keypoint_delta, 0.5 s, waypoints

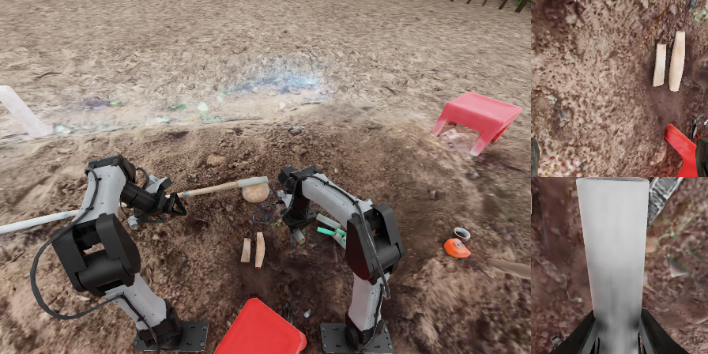R 117 713 392, 0 100 -9, 91 3 40, 26. L -291 634 391, 50 86 6, 86 -50 -3, 96. Camera 835, 1 75 66, 100 -2 0

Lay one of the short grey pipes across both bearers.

R429517485534504508486499540 L500500500504498500496502500
